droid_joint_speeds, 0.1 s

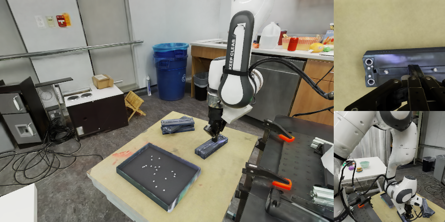R joints -17 40 -2 -144 -16 184 13, 386 -114 -72, -1 0 -100, 28 96 0, 3. Camera 180 489 398, 54 -70 -47, -81 -59 -4

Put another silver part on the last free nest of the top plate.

[0.00, 0.01, -0.01, 0.01, -0.05, 0.01, 0.04, 1.00]
